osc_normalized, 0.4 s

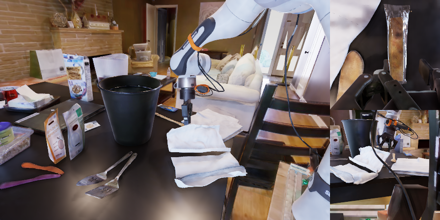R 523 -204 73, -24 23 -95, -26 92 29, 49. Camera 161 495 481, 53 -74 -41, -80 -60 3

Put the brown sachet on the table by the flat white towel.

[0.023, -0.092, 0.328, -0.002, -0.004, -0.001, -0.11]
